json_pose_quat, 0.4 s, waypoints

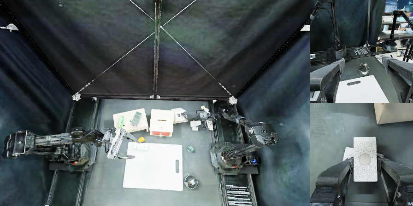R 225 -294 33, -5 64 -77, 100 8 0, 35. L -15 88 324, -28 -96 5, -96 29 6, 61. Camera -168 8 1128, 45 -1 -89, 2 -100 2
{"right": {"position": [0.225, -0.294, 0.033], "rotation": [0.248, -0.637, -0.693, -0.230], "gripper": 0.035}, "left": {"position": [-0.015, 0.088, 0.324], "rotation": [0.592, 0.429, -0.541, 0.415], "gripper": 0.061}}

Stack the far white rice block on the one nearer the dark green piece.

{"right": {"position": [0.223, -0.294, 0.031], "rotation": [0.248, -0.639, -0.691, -0.230], "gripper": 0.050}, "left": {"position": [-0.014, 0.088, 0.324], "rotation": [0.594, 0.430, -0.539, 0.415]}}
